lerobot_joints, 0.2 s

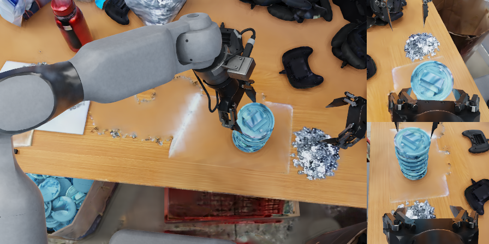R joints 78 25 -125 86 51 -4 -67, 471 -338 126, 9 46 -88, 99 -14 3, 87. L joints 126 82 -88 -75 -74 18 55, 466 -151 136, -18 -46 -87, -94 33 2, 83. Camera 113 -35 1142, 31 3 -95, 11 -99 0
{"right_j1.pos": 78.0, "right_j2.pos": 25.0, "right_j3.pos": -124.6, "right_j4.pos": 85.7, "right_j5.pos": 51.1, "right_j6.pos": -3.8, "right_j7.pos": -66.7, "right_grip.pos": 99, "left_j1.pos": 126.0, "left_j2.pos": 81.6, "left_j3.pos": -87.6, "left_j4.pos": -75.1, "left_j5.pos": -73.9, "left_j6.pos": 18.2, "left_j7.pos": 55.3, "left_grip.pos": 94}

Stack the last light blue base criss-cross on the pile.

{"right_j1.pos": 78.0, "right_j2.pos": 25.0, "right_j3.pos": -124.6, "right_j4.pos": 85.7, "right_j5.pos": 51.1, "right_j6.pos": -3.8, "right_j7.pos": -66.7, "right_grip.pos": 100, "left_j1.pos": 126.1, "left_j2.pos": 81.8, "left_j3.pos": -87.7, "left_j4.pos": -74.8, "left_j5.pos": -73.6, "left_j6.pos": 18.0, "left_j7.pos": 55.8, "left_grip.pos": 100}
